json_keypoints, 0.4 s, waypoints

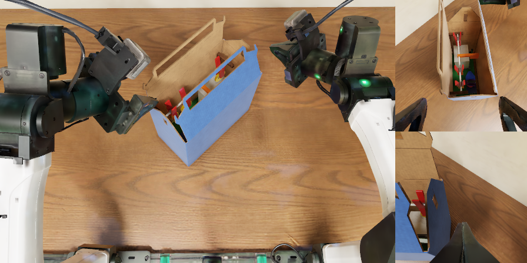R 452 -134 260, 62 62 -48, 71 -70 0, 0. L 303 138 372, 47 -56 -68, -76 -65 2, 72. Camera 53 36 883, 32 0 -95, 0 -100 0
{"right": {"points": [378.3, -208.1, 317.6, 445.3, -126.6, 259.5, 459.5, -140.7, 259.5]}, "left": {"points": [246.5, 204.9, 453.6, 268.2, 107.7, 372.5, 337.4, 167.6, 370.9]}}

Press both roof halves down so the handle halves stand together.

{"right": {"points": [382.9, -203.2, 315.7, 450.5, -122.5, 257.3, 464.5, -136.9, 257.1]}, "left": {"points": [261.2, 188.0, 455.1, 286.7, 95.5, 369.6, 352.0, 160.3, 368.4]}}
